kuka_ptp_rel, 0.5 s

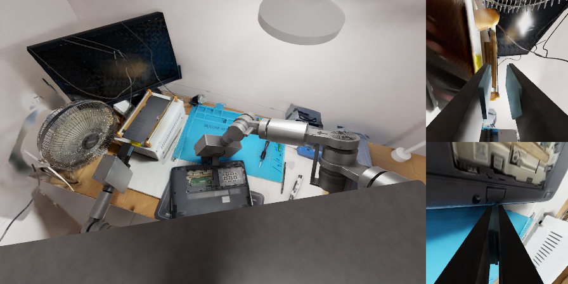R joints 144 -99 2 42 81 -45 40, 425 -26 27, 2 50 -87, -6 86 50, 0. L joints -73 -97 109 -76 10 -28 -86, 470 247 118, 94 -35 1, -1 0 100, 17. Torso joints 48. Base. Head -9 60. Camera 76 -10 769, 49 -7 -87, -15 -99 0

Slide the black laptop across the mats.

R: PTP_REL {A1 -0.04, A2 -0.05, A3 -0.30, A4 0.57, A5 -0.33, A6 -0.03, A7 0.31}
L: GRIP(16.5)
